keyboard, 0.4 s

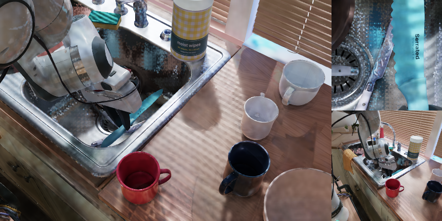R -121 808 593, 28 94 -20, 78 -34 -53, 25. Camera 716, 0 78 63, 100 0 0

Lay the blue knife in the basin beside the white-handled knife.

> f25 x25
